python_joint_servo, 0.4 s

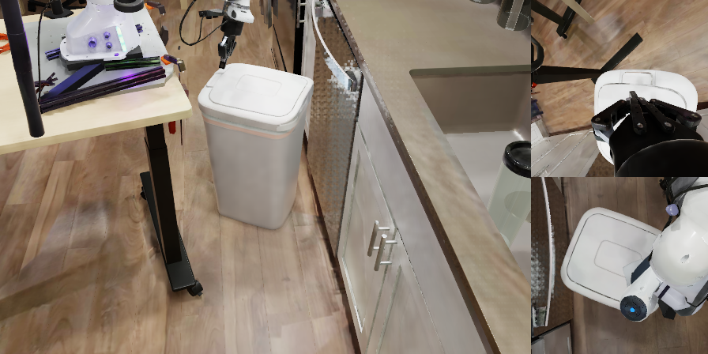R joints 24 58 1 -117 -7 152 72, 359 177 -266, -34 -19 -92, 57 74 -36, 0. Camera -95 -1471 701, 26 70 -66, 94 -35 1
arm.servo_j([0.414, 1.012, 0.025, -2.045, -0.130, 2.656, 1.260])
arm.gripper.move(0.000)

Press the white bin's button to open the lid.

arm.servo_j([0.483, 0.991, 0.042, -2.122, -0.104, 2.715, 1.320])
